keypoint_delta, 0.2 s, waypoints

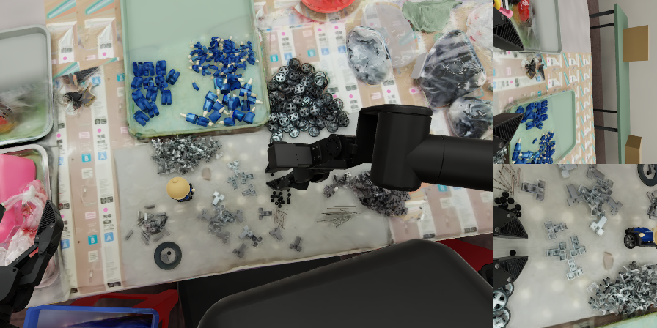R 59 836 168, -50 86 -5, -10 0 99, 24. L -345 584 69, -2 37 93, 100 0 2, 78. Camera 853, 0 97 22, 100 0 0

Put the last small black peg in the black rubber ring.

R501501501497499523501499476 L501501500493498501502497499
